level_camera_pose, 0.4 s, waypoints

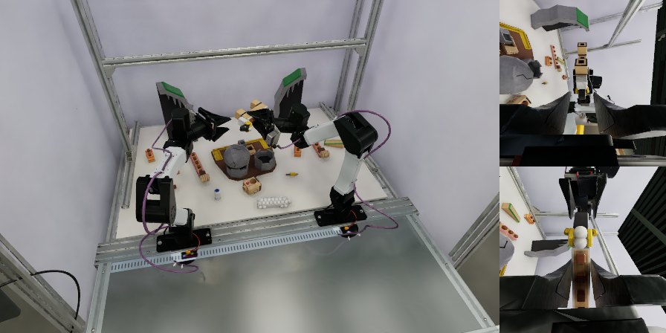R -7 695 1014, -98 -15 -10, 16 -98 -8, 31. L -93 683 956, 66 7 75, 19 -98 -8, 47. Camera 999, 0 69 73, 100 0 0
R498674504402485490516402492031 L477671489566507575519402492047

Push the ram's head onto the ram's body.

R504678503401488497512401503000 L477671489567507574519402492047
